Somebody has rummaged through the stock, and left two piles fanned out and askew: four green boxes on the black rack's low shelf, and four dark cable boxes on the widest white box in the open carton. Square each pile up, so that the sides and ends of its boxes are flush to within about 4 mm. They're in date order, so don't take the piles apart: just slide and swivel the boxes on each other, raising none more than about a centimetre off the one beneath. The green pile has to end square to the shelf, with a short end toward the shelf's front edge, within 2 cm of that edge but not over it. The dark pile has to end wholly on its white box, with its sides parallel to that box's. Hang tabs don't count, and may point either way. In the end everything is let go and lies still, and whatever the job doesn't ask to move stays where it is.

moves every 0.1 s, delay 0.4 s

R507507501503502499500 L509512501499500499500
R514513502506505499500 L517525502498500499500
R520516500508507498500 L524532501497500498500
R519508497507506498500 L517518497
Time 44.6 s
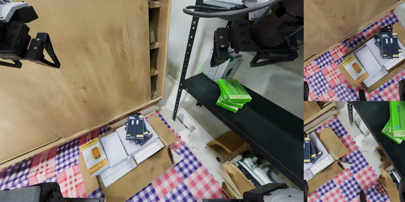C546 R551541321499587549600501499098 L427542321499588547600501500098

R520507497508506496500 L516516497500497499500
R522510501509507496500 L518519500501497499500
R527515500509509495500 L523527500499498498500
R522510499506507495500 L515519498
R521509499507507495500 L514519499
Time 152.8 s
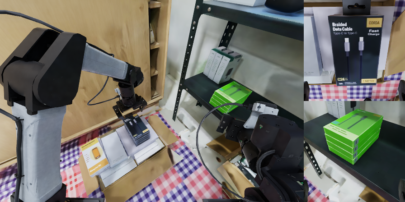C546 R577590315532535588594500466098 L475623343500600502583499556097

R497501500 L502505490
R496501501 L502504490
R496501501 L502504491
R497501500 L502504491
R497501500 L501504491
R496501501 L501504491
R496501501 L501504491
R496501500 L501504491
R497501500 L501504491
R497501500 L501503493
R496501501 L501502496
R496501501 L501500498
R497501500
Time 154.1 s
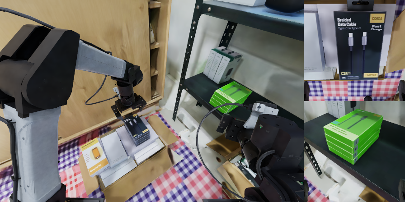C546 R577590315532535588594500466098 L474621341499600501582500557097

R497501500
R496501501
R496501501
R496501500
R497501500
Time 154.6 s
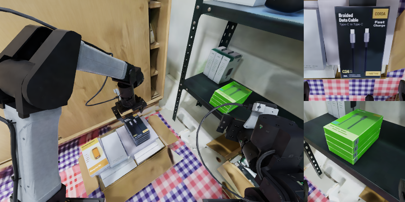C546 R577590315532535588594500466098 L475622340499600500582501557097

R497501500
R496501501
R496501501
R497501500
R497501500
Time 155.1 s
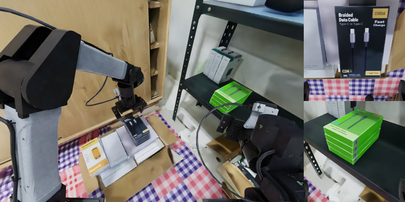C546 R577590315532535588594500466098 L475622340499600500582501557097

R496501501
R496501501
R496501500
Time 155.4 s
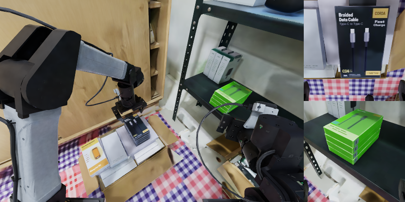C546 R577590315532535588594500466098 L475622340499600500582501557097

done
